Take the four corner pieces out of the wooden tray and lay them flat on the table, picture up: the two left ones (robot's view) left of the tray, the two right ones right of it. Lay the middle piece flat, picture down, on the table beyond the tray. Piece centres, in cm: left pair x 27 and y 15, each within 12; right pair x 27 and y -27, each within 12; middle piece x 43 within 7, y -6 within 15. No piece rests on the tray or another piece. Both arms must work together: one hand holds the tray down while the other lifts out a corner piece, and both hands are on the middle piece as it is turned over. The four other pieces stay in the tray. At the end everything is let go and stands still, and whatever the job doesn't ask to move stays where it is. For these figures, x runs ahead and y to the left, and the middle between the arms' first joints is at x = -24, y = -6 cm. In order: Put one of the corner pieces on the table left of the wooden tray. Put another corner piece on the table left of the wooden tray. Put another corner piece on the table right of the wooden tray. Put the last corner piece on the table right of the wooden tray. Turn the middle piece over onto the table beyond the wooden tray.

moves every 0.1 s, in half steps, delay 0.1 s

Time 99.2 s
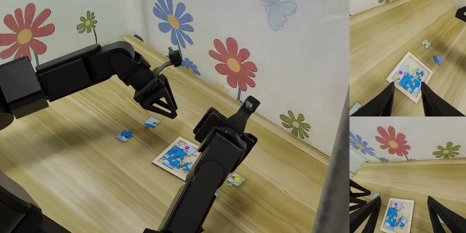C542 R533716478516543589583544464070e498716365 L505729500566572478501470405040e398707493

L505558455518488515500
L508560449517490514500
L508542460510494510500
L507534465507498507500
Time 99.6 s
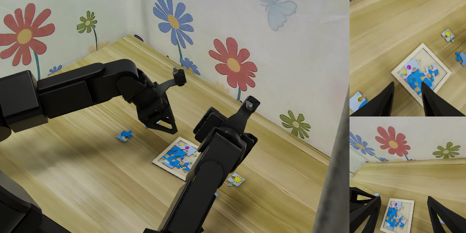C542 R533716478516543589583544464070e498716365 L504739498559581498516486402040e399710488

L507534476510494507500
L504538470507494507500
L504540465503498508500
L503532472501500507500
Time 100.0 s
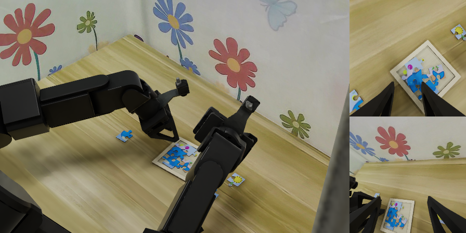C542 R533716478516543589583544464070e498716365 L505743497555583507522493403040e400712486

L503526480503498506500
L503528483504496507500
L501534479504498507500
L501536476503498508500
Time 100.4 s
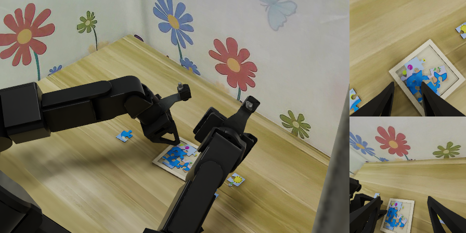C542 R533716478516543589583544464070e498716365 L505744496553584512525498403040e402712484

L498538479503498508500
L500530480500500506500
L498524479
L498520482
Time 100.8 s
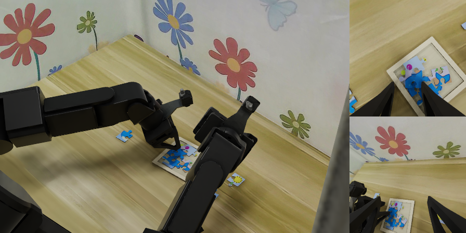C542 R533716478516543589583544464070e498716365 L505747496551584516527501404040e403713483

L500520483
L500520483
L500520483
L498516484
L500508492
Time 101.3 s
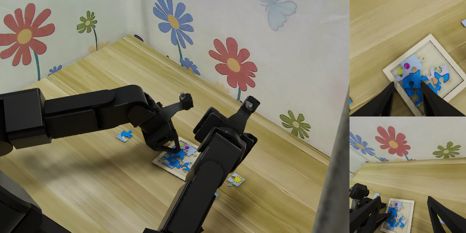C542 R533716478516543589583544464070e498716365 L505749494550585515527501404040e403713483

hold
hold
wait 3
L504502499
L506506497
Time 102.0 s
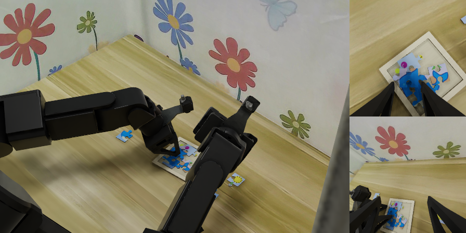C542 R533716478516543589583544464070e498716365 L505750494550585514527501404040e403713482

L503510497
L500510500
L499512501
L497516500
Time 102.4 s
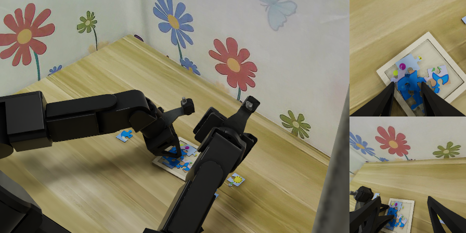C542 R533716478516543589583544464070e498716365 L506751493550585515527501404040e404714482

L496516499
L491518497
L491518497
L490518496
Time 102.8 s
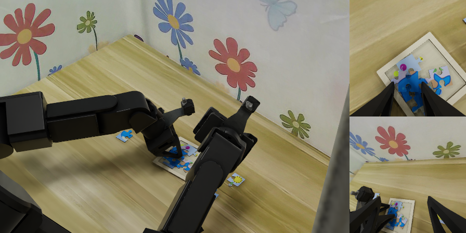C542 R533716478516543589583544464070e498716365 L507752494551584515527501404040e404714481

L490518496
L490518496
L490516496
L490518496
L490516496
L490516496
L491516497499498504485
L491516497499498504485
L491516494497500503491
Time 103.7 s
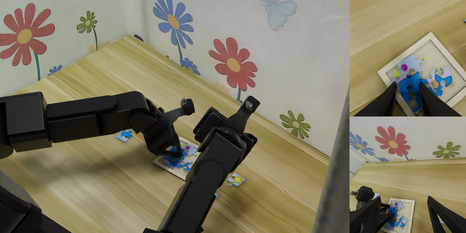C542 R533716478516543589583544464070e498716365 L507752494552584516527501404031e404714481

L490514496
L491514497
L491514497
L491514497
L491514497
L491514497
L491514497
L491514497
L491514497
L491514497
L491514497
L496506501
L500496506500500500500
L506482514503498497500
L511468523503498494500
L511470520503498494500
L509474520503498494500
L509474517
L507474518
L509474517
L509474517
L509476514
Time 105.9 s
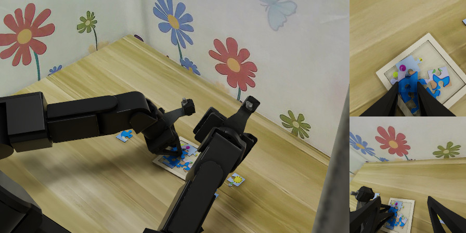C542 R533716478516543589583544464070e498716365 L507751494552584516527501404027e404714481

L506482508
L501492504
L500496503
hold
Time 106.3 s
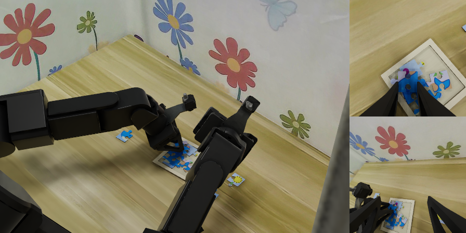C542 R533716478516543589583544464070e498716365 L508749495553583516527502404027e404713482

hold
R496498501513492493481 L496482504490500493500
R493496501524486487481 L492466506477500486500
R491510494524486487490 L485454513476500482500
R497518489521488487500 L480454511476500482500
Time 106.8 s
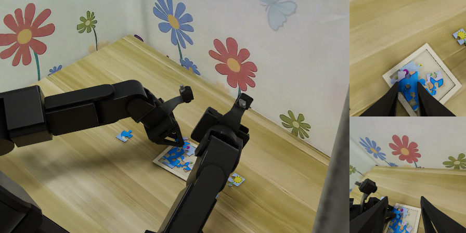C542 R530713481511528595588541478049e498717364 L508744496559581508527490404027e402713483

R490514493521486487500 L476458504474502483500
R483508497524484487500 L475462500474502483500
R476508502523486486500 L473460502474500483500
R472514503521486484500 L470458502474500483500
